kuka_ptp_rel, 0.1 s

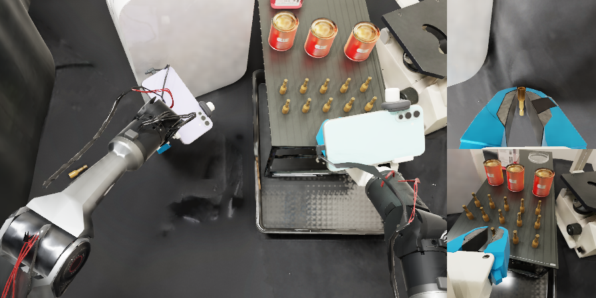R joints -2 63 -46 23 24 109, 395 -240 202, 82 9 -57, 11 -99 0, 18. L joints -26 115 -88 20 57 152, 449 130 16, 33 15 -93, -75 -56 -35, 10. Camera 47 -20 886, 40 -1 -92, 1 -100 2

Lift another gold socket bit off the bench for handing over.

R: PTP_REL {A1 -2.14, A2 -0.70, A3 -0.80, A4 2.96, A5 3.63, A6 -2.69}
R: GRIP(19.1)
L: PTP_REL {A1 0.47, A2 -2.22, A3 1.61, A4 -1.38, A5 -0.94, A6 -0.61}
L: GRIP(0.0)
